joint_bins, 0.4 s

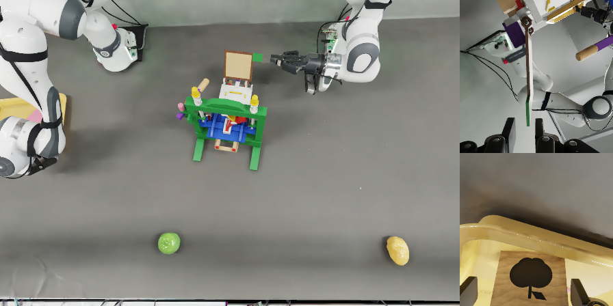R joints 27 43 -48 -117 0 117 -48, 401 -771 50, -59 -31 -74, 48 -88 -1, 84. L joints 9 0 -29 -169 -100 92 15, 188 167 221, -18 -98 -1, 89 -16 42, 20. Camera 827 39 1061, -32 -4 -95, 0 100 -4

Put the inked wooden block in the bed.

126 129 129 125 128 133 128 255 128 128 128 128 128 128 128 61
